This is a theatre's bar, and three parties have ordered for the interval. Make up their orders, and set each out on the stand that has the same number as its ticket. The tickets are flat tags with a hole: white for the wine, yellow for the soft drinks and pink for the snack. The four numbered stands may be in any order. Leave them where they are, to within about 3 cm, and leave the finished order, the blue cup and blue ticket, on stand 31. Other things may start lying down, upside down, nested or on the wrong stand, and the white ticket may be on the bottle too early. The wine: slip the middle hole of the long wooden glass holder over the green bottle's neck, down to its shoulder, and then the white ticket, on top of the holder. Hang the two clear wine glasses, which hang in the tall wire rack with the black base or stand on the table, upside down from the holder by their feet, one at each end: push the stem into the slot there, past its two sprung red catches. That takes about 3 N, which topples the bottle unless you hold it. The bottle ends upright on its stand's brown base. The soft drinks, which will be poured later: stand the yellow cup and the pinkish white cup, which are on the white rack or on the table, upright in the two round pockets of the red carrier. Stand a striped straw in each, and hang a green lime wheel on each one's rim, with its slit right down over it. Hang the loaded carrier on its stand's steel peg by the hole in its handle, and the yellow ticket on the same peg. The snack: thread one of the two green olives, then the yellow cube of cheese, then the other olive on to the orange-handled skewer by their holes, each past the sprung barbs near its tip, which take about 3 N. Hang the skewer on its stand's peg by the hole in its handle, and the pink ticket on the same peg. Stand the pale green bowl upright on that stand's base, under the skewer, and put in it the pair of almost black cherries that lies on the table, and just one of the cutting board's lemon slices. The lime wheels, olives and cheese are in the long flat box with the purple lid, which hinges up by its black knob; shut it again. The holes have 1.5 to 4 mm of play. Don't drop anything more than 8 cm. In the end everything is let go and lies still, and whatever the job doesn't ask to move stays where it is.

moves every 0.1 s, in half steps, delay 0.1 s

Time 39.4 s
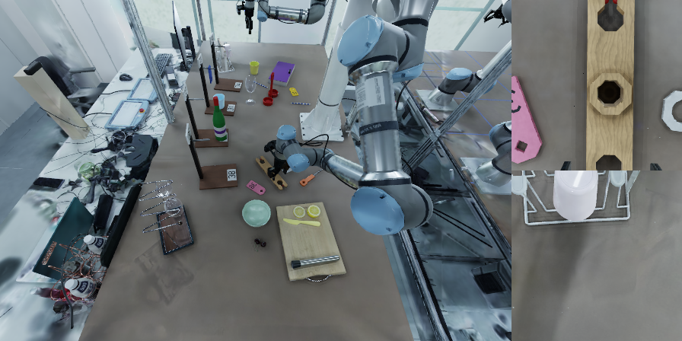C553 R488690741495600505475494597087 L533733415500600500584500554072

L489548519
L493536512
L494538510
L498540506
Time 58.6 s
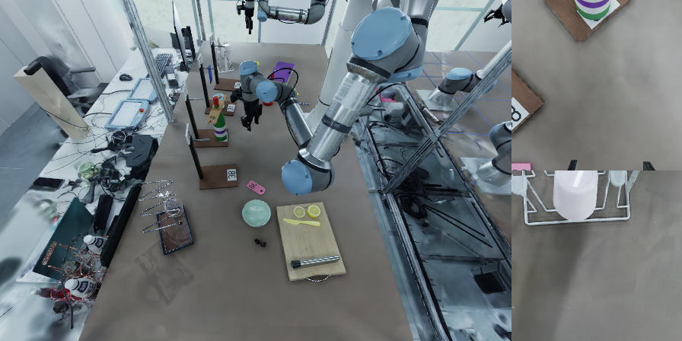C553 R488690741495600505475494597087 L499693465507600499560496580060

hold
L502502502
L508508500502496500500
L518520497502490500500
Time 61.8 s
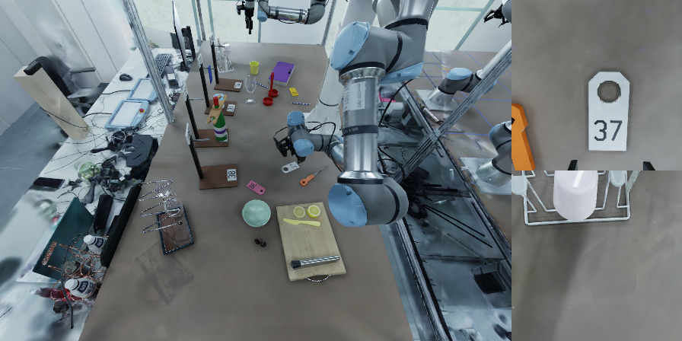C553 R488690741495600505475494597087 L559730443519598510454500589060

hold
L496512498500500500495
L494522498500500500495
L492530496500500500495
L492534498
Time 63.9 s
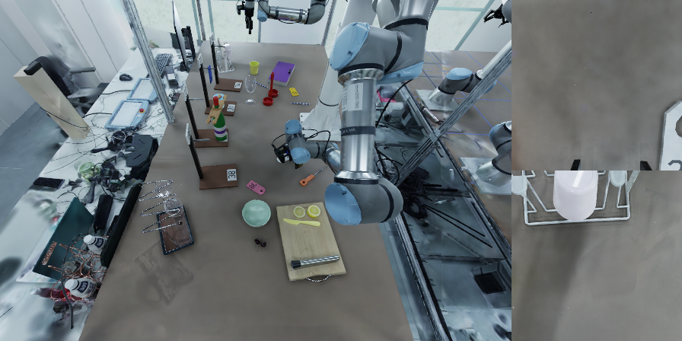C553 R488690741495600505475494597087 L558742442519598510454500589056

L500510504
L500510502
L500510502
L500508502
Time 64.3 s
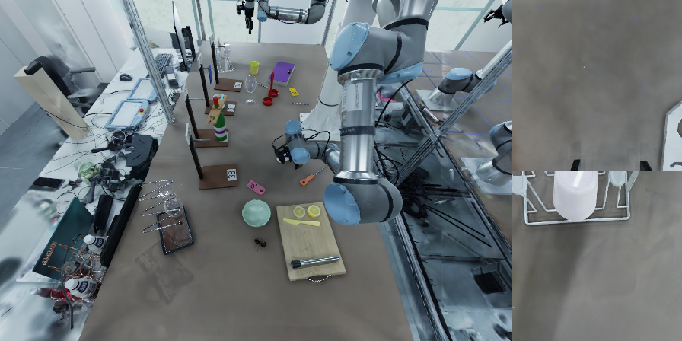C553 R488690741495600505475494597087 L558743443519598510454500589056

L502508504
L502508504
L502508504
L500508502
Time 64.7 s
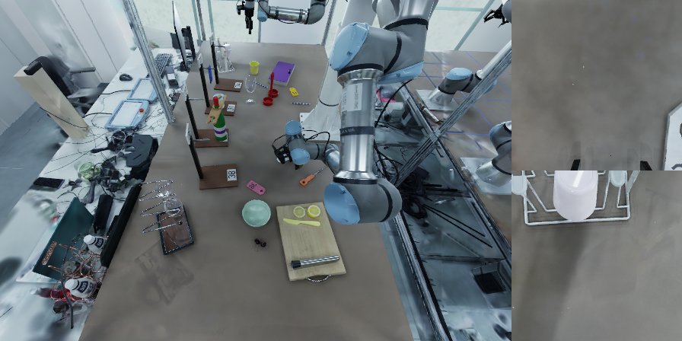C553 R488690741495600505475494597087 L559744443519598510454500589056

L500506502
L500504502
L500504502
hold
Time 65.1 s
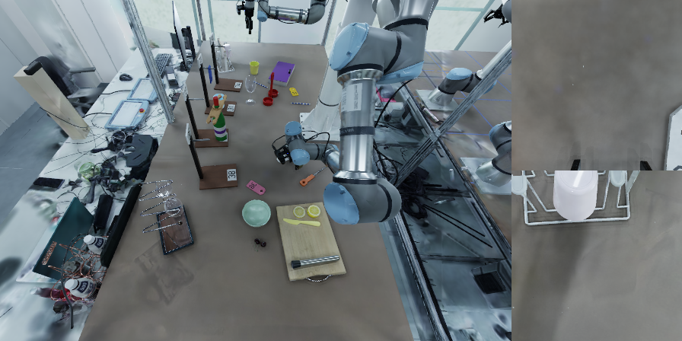C553 R488690741495600505475494597087 L559744443519598510454500589056

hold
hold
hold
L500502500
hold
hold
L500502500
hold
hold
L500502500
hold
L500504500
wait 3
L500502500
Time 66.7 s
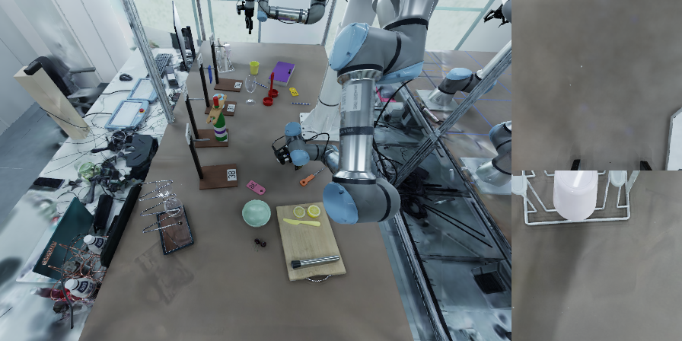C553 R488690741495600505475494597087 L559746443519598510454500589056

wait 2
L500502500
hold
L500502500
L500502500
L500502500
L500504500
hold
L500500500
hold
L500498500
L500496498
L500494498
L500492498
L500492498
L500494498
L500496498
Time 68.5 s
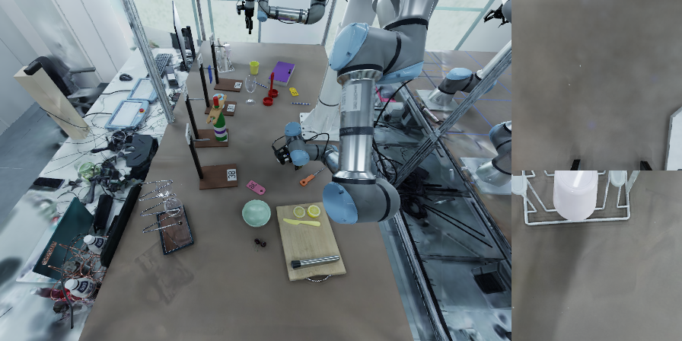C553 R488690741495600505475494597087 L559746443519598510454500589056

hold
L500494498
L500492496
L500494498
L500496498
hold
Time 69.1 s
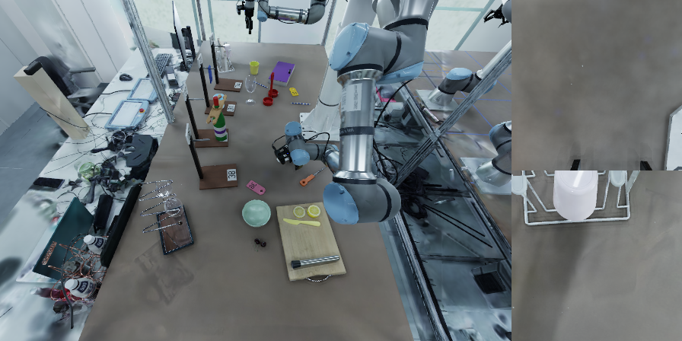C553 R488690741495600505475494597087 L559745443519598510454500589056

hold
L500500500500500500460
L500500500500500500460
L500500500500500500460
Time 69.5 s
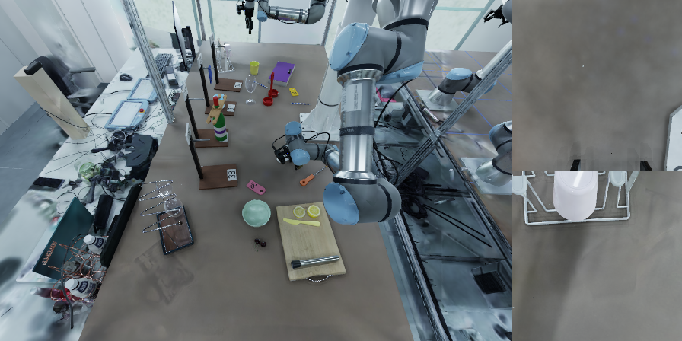C553 R488690741495600505475494597087 L559744443519598510454500589056

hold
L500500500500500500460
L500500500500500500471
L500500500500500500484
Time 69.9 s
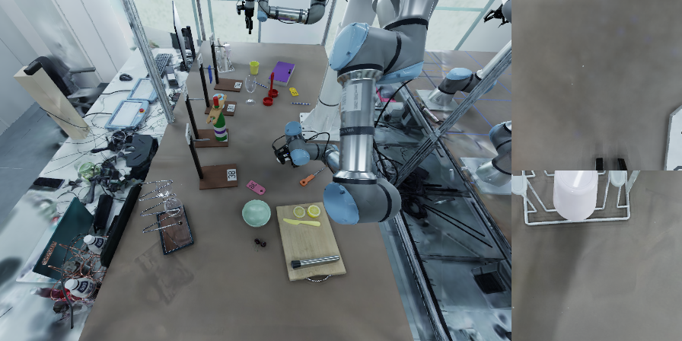C553 R488690741495600505475494597087 L559744443519598510454500589016

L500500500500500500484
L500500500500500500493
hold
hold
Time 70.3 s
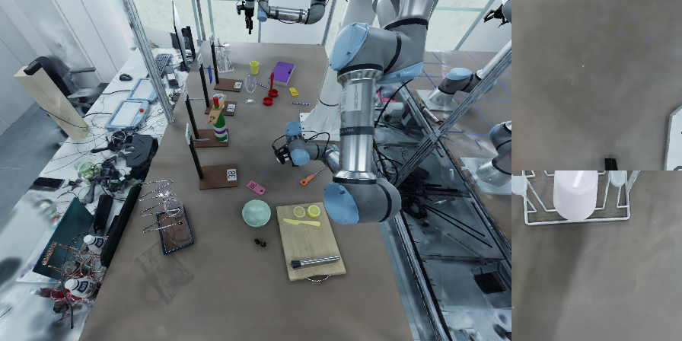C553 R488690741495600505475494597087 L559744443519598510454500589000

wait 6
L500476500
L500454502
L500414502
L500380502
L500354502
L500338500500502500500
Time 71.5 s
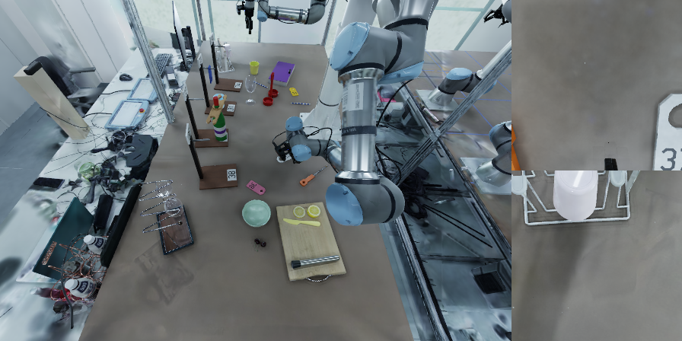C553 R488690741495600505475494597087 L559735443519598510454500589000

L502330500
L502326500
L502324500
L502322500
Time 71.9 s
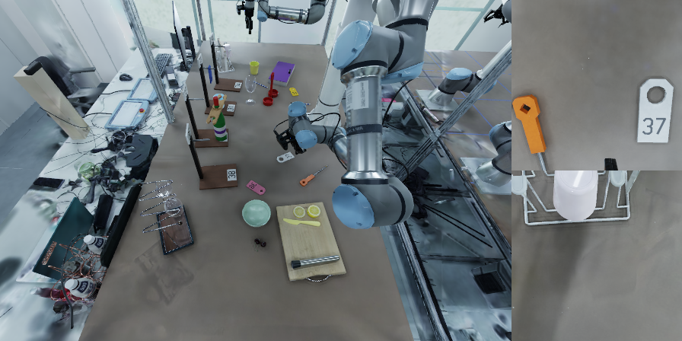C553 R488690741495600505475494597087 L559716443519598510454500589000

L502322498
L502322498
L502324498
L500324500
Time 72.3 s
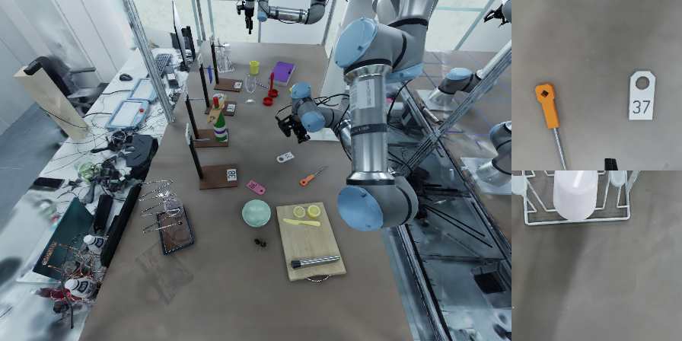C553 R488690741495600505475494597087 L559691443519598509455500589000

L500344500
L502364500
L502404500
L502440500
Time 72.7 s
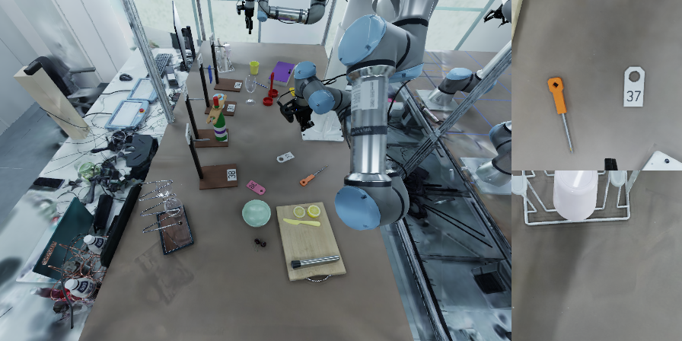C553 R488690741495600505475494597087 L559675443519598509454500589000

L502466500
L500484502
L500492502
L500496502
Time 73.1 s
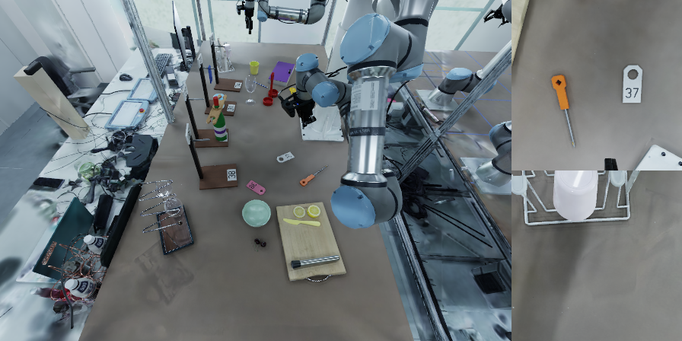C553 R488690741495600505475494597087 L559669443519598509454500589000

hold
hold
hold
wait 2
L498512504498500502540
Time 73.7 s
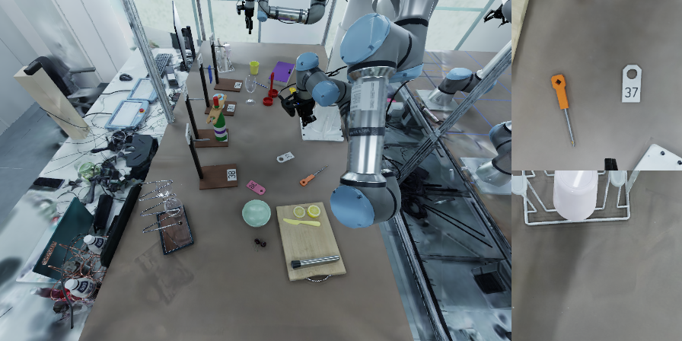C553 R488690741495600505475494597087 L559669443519598510455500589000

L498524508498500502540
L498534510498500504540
L499540512498498504540
L499544512498498504540
